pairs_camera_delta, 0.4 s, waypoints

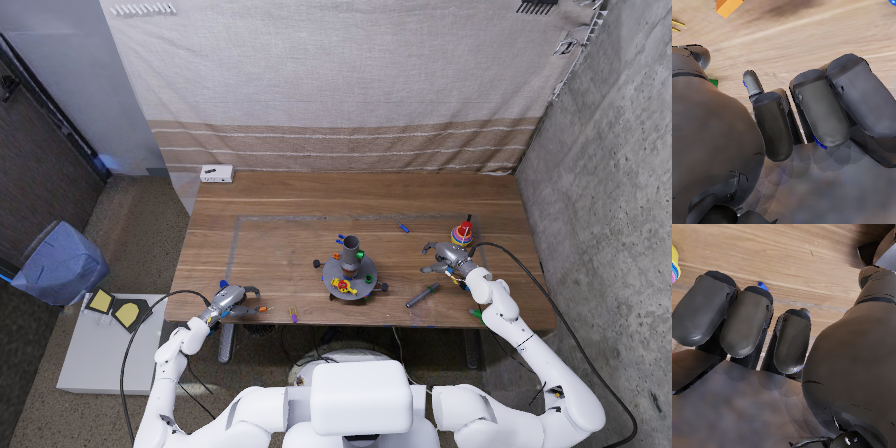R 309 132 1325, -43 42 80, -27 78 -56, 58, tips -56 -131 234, -55 -198 235, -22 -142 136, 2 -144 130, 17 -149 127. L -285 286 1397, 53 40 75, -9 -85 52, 33, tips -73 149 215, -72 191 216, -40 150 120, -16 154 117, 1 158 112. Camera 1402, -2 -54 -84

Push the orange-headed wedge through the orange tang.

R: position x=+0 y=+0 z=+0 rotation rx=+0.0 ry=-0.1 rz=+0.1 grip=+2 thumb thumb_x=+0 thumb_y=+0 thumb_z=+0 index index_x=+0 index_y=+1 index_z=+0 ring ring_x=+0 ring_y=+0 ring_z=+0 | L: position x=-13 y=+16 z=+16 rotation rx=-0.9 ry=-1.2 rz=-2.2 grip=-1 thumb thumb_x=+0 thumb_y=+0 thumb_z=+0 index index_x=+0 index_y=+0 index_z=+0 little little_x=+0 little_y=+0 little_z=+0
